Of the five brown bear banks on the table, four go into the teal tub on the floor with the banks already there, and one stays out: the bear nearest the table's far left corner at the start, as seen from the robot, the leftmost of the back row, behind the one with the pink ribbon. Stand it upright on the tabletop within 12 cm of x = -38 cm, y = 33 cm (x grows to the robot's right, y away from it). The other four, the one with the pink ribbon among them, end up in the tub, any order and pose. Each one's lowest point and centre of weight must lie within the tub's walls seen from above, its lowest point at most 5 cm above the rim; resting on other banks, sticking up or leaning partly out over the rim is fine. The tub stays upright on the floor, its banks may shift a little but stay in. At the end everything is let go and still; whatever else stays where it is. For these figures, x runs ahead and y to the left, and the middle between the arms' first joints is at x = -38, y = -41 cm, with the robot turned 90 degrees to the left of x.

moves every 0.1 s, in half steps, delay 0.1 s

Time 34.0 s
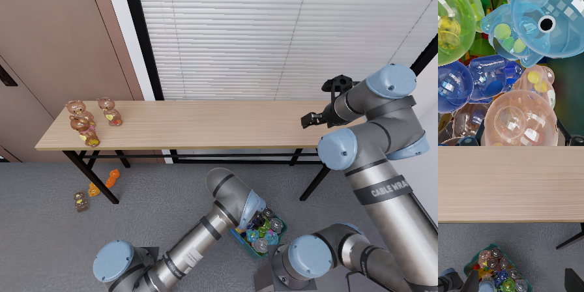C550 R588625378498588548600500503087 L548831366487599509420495440068

L498504500500500500514
L498502500500500500514
hold
hold
hold
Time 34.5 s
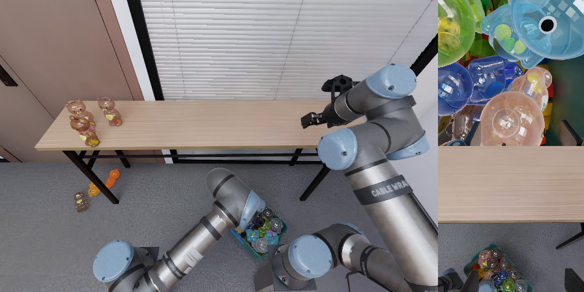C550 R588625378498588548600500503087 L548832366488599509420496440082

hold
hold
hold
L500488498
L502474498
L504444496
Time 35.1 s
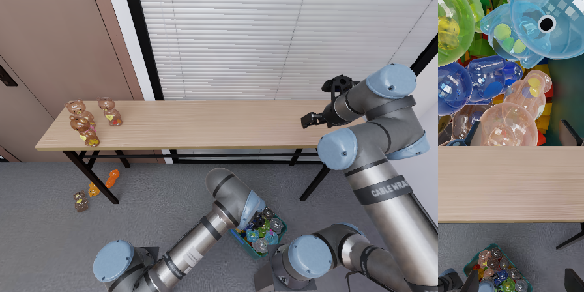C550 R588625378498588548600500503087 L547832366488599509420495440082

L508416496
L496380496
L482350495
L454320496
L428300498
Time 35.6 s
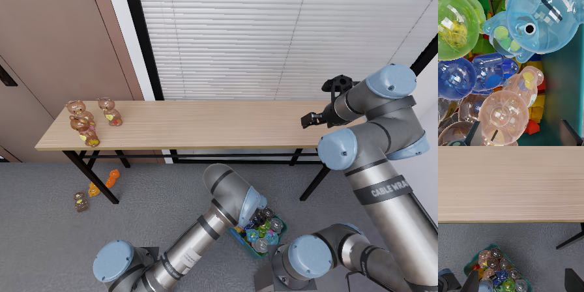C550 R588625378498588548600500503087 L547821365487599509420495440082

L402290505500498500506
L381286512502498500506
L365288521502496498506
L352292526502492498506
L344298534502490498500
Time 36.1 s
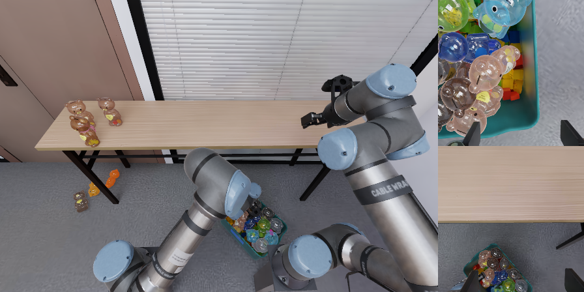C550 R588625378498588548600500503087 L532788366487599509421495439086

L338304540502486498500
L334308543502482496500
L329312545504480496500
L329314545504478496500
L329314545504476494500
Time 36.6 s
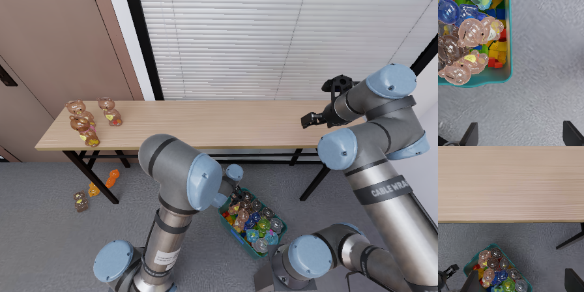C550 R588625378498588548600500503087 L510761372488599509425497434088

L329314545504472494500
L327314545504470494500
L327314547506468494500
L327314547506468494500
L327314547506468494500
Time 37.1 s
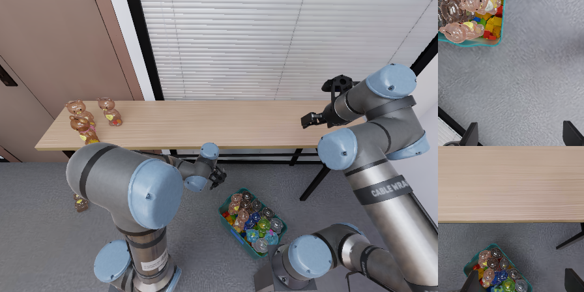C550 R588625378498588548600500503087 L482730380489599510436501423088

L327314545506466494500
L327314545506466494500
L329312547506464492500
L329312547506464492500
L329310549506464492500
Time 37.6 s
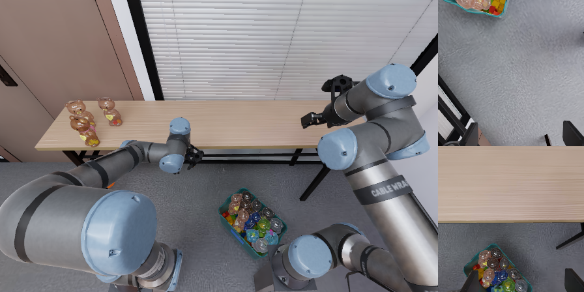C550 R588625378498588548600500503087 L456703388490599511451504413088

L327312551506464494500
L325314555506466494500
L320324567506466494500
L316334577506468494500
L313352592506468494500
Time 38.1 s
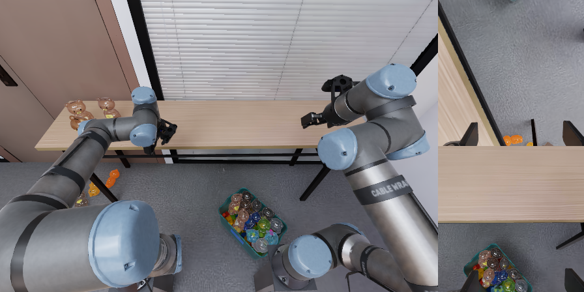C550 R588625378498588548600500503087 L430676396492599512468508406088

L308368608506470494500
L307394626504472494500
L306412640504474496500
L308438654504476496500
L311458664504478496500
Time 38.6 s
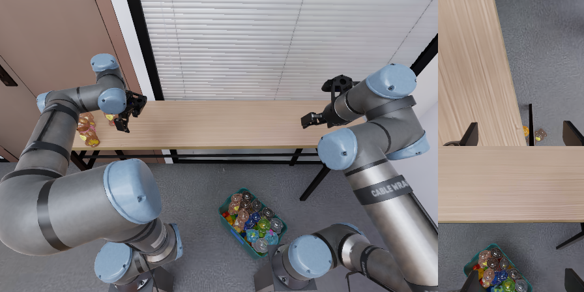C550 R588625378498588548600500503087 L404658411492599513482511402088

L315478675504482496500
L318494681504484498500
L324504681502488498500
L328508681502492498500
L347510664
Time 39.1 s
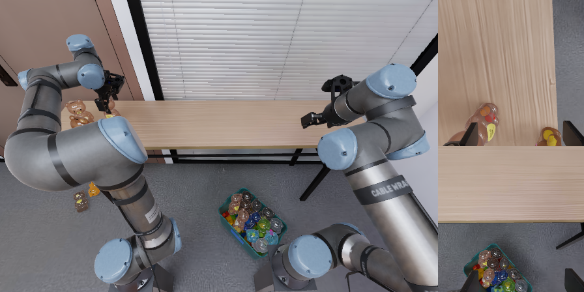C550 R588625378498588548600500503087 L374654439493599514492513401088

L364510647
L394510615
L417508588
L447504557
L468502534
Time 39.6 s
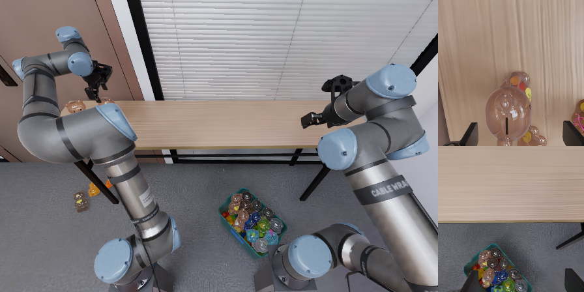C550 R588625378498588548600500503087 L355656460493599514494513401088

L483500519
L491498510
L498498506
L500498504
hold
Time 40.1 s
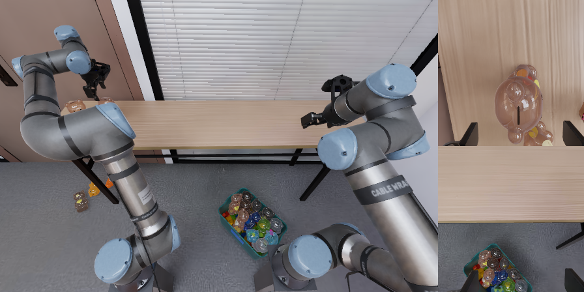C550 R588625378498588548600500503087 L352656463493599514494514401088

hold
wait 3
L500510500
L500522500
L500546502
L500566502
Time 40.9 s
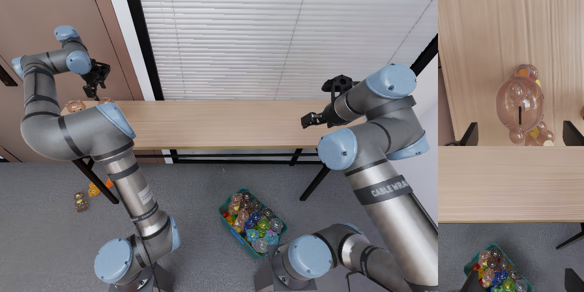C550 R588625378498588548600500503087 L352657463493599514494514401088

L498576504
L498580506
L496574508
L496568508
L498552506
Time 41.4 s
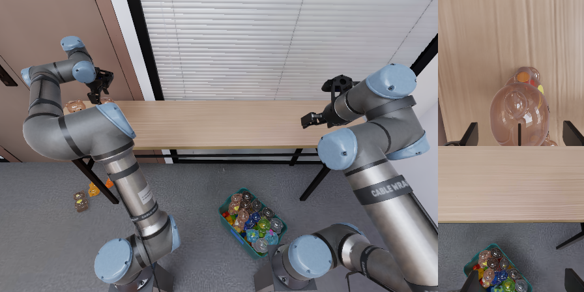C550 R588625378498588548600500503087 L351667464493599514494514401088

L498540504
L500528502
L500518500
L500512500
L500506500
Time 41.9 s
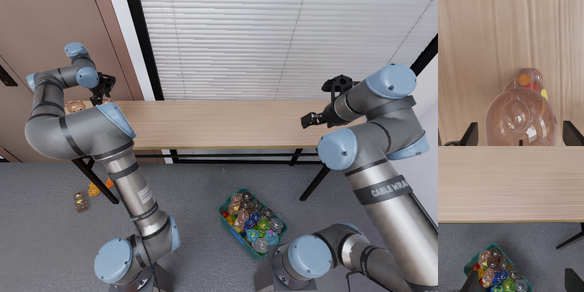C550 R588625378498588548600500503087 L351672465493599514494514401088

L500504500
hold
hold
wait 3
L500500500500498500460
L500500500500498500460
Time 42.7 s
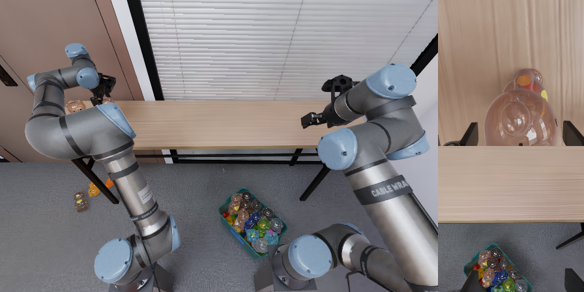C550 R588625378498588548600500503087 L351673465493599514494514401088

L500502500500498500460
hold
L500502500500500500460
L500502498500500500460
L500488498500500500460
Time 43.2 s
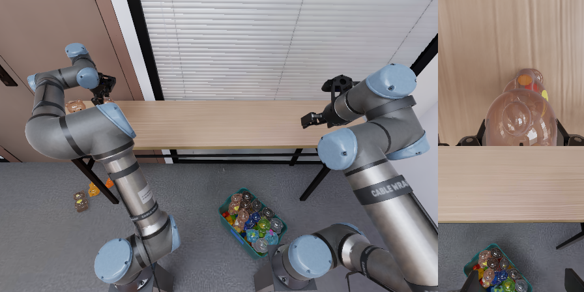C550 R588625378498588548600500503087 L351673465493599514495514401066

L500476498500500500460
L513454489
L525432479
L563436451
L598450423
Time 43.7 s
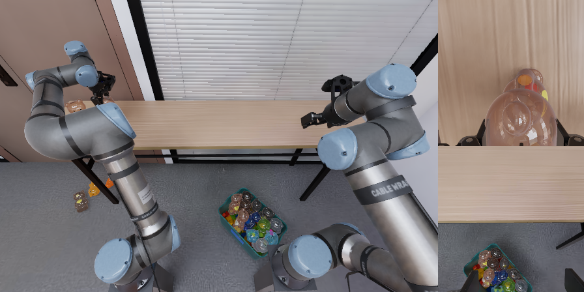C550 R588625378498588548600500503087 L352671464493599514495513401066

L634468393
L661482372
L678490359502492500490
L686494351502486500490
L690496346504474498490
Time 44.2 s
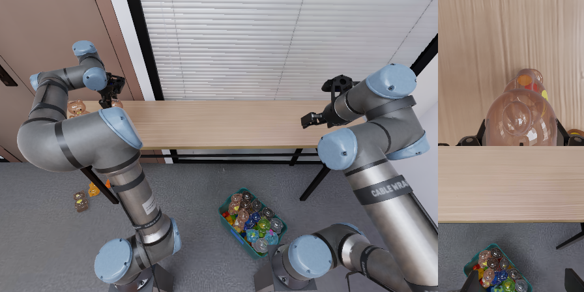C550 R588625378498588548600500503087 L372664448493599514496514401066

L692498344506464498490
L694500344510452499490
L694502344512442497490
L694512348514430497490
L694522350514422495490
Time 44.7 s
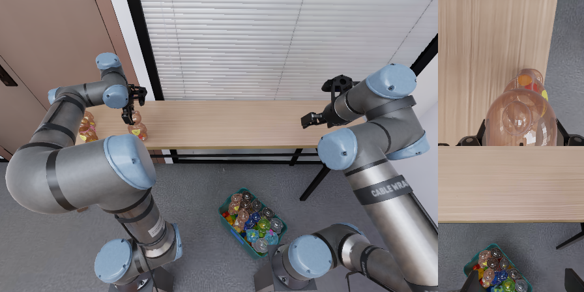C550 R588625378498588548600500503087 L401664426491598516516517403066

L694540358516412495490
L693556362518406495490
L691578372518398495490
L690594380520394495490
L684616393522390493490
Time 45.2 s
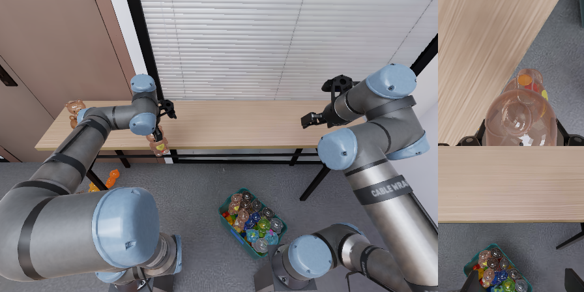C550 R588625378498588548600500503087 L428670407486597518553523418066

L679630403522386493490
L671650415522384493490
L666664424522380493490
L662678432522380493490
L659688440522378493490
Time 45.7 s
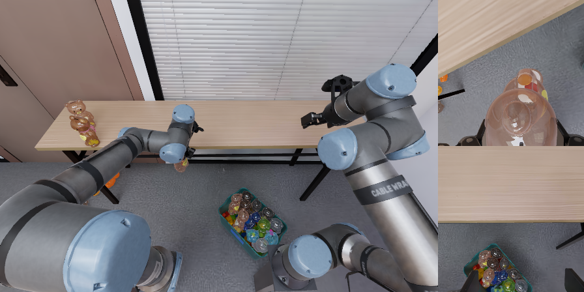C550 R588625378498588548600500503087 L457691391478596517591527469066

L657696442522378493490
L657702444522380495490
L657704446522384495490
L655704446520390495490
L655700450520398495490
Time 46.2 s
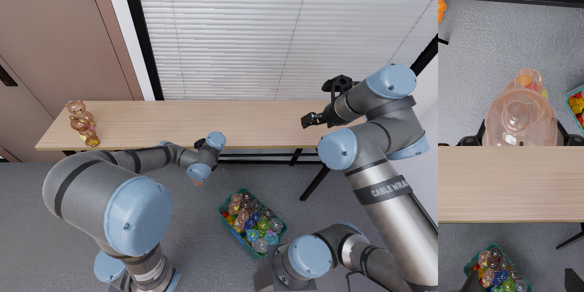C550 R588625378498588548600500503087 L480719383472595512593524529066

L653698450518406495490
L651698454516418495490
L650698456514426497490
L646700462512438497490
L646702467510448497490
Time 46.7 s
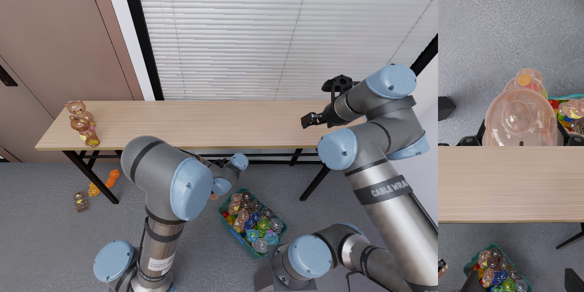C550 R588625378498588548600500503087 L502749376469595507569517570066

L635696475506462496490
L629690481504474498490
L611668488502484498490
L597648491502492500490
L574616496
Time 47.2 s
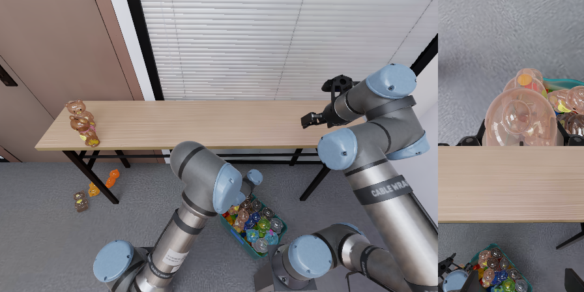C550 R588625378498588548600500503087 L521775373469595504555514583066

L556588499
L538558500
L524534501
L514518501
L508508502
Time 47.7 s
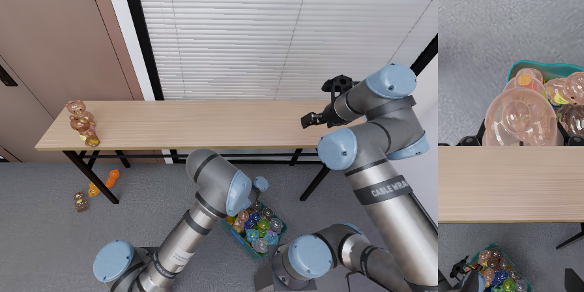C550 R588625378498588548600500503087 L530790372469595504553514584066

L504502502
hold
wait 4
L498510500
L498522500
L494552502
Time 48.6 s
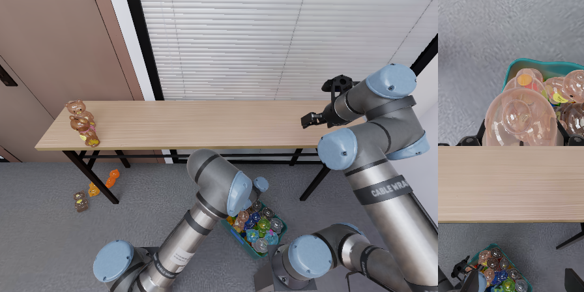C550 R588625378498588548600500503087 L531791372469595504553514584066

L490580501
L490608503
L490626503
L490632501
L492632502
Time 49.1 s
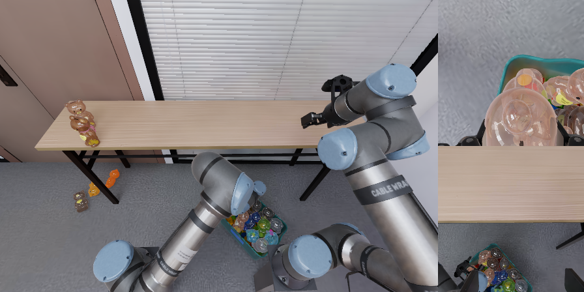C550 R588625378498588548600500503087 L530803372469595504553514583066

L492622500500500498490
L494614500
L494600500
L496590500
L496576500
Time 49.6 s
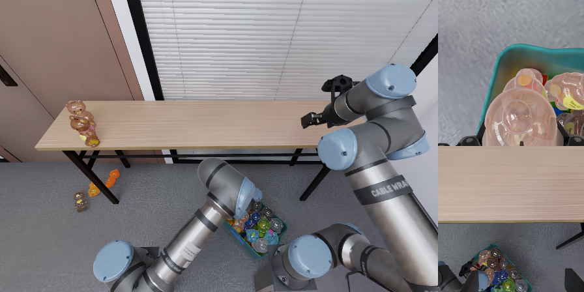C550 R588625378498588548600500503087 L529821373470595504554513583066

L496564500
L496548500
L496536500
L496524500500500500514
L498514500500500500514
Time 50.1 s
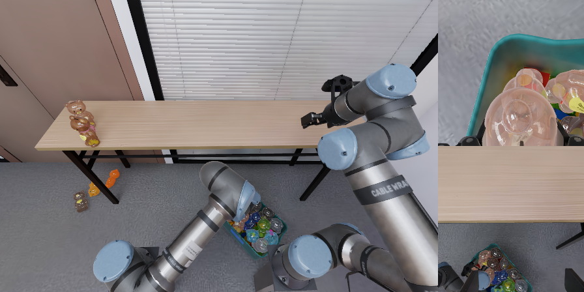C550 R588625378498588548600500503087 L529829373470595504554513583066

L498508498500500500514
L498504498500500500514
L498504498500500500514
L498502498
hold
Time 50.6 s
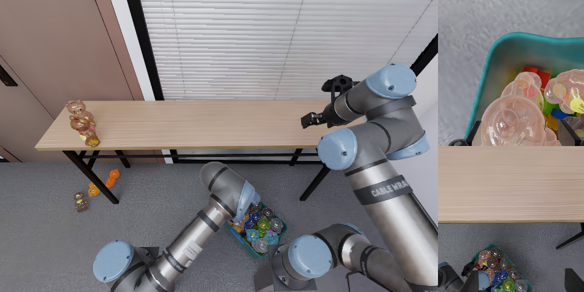C550 R588625378498588548600500503087 L528831373471595504554513583080

hold
hold
L502488500
L504478500
L510448499
L516422501
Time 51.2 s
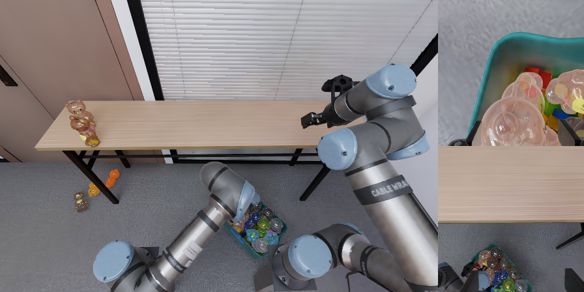C550 R588625378498588548600500503087 L528830372470595504554513583080

L506386498
L496358500
L466332498
L442312499
L412306503500500500508
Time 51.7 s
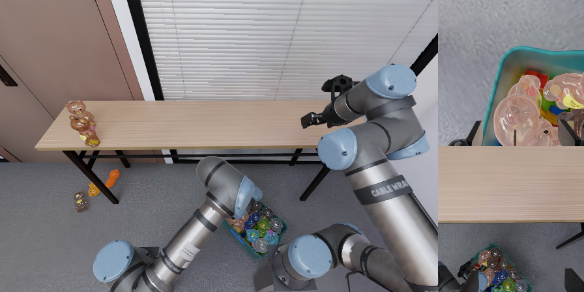C550 R588625378498588548600500503087 L528813372470595504554513583080

L391304508500500500508
L371310513500500500508
L359316517500498498508
L347326522502498498505
L338332526
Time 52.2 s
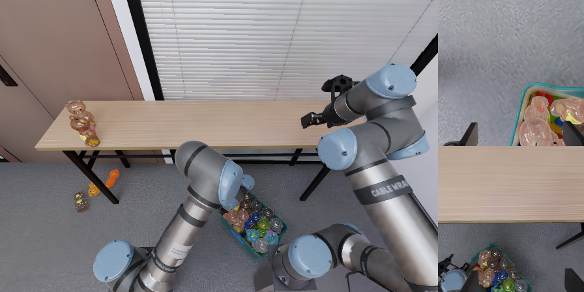C550 R588625378498588548600500503087 L511785373470595504553513583088

L332338529502496496500
L328342529502496496500
L326344531502494496500
L326346531502494496500
L324346531502492494500
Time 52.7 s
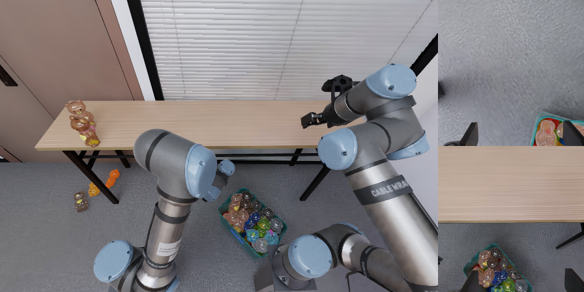C550 R588625378498588548600500503087 L489763377472596504552512584088

L324348531502492494500
L324348531502492494500
L324348529502492494500
L324348529502492494500
L324348529502492494500
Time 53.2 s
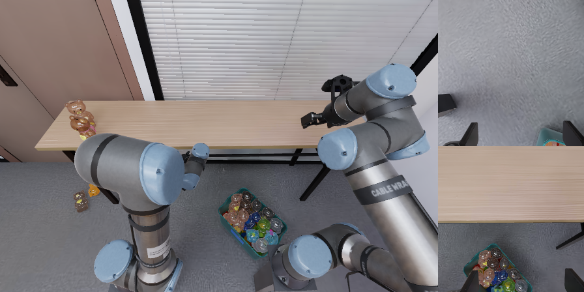C550 R588625378498588548600500503087 L460738383475597504549509587088

L324348529504490494500
L324348529504490492500
L324348529504490492500
L324346531504490492500
L324344533504492494500
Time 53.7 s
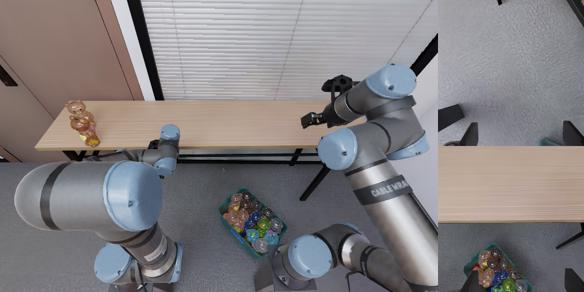C550 R588625378498588548600500503087 L434716388478597504545507589088

L324344531502492494500
L324344531502492494500
L324344531502492494500
L324344531502492494500
L322344531504492494500
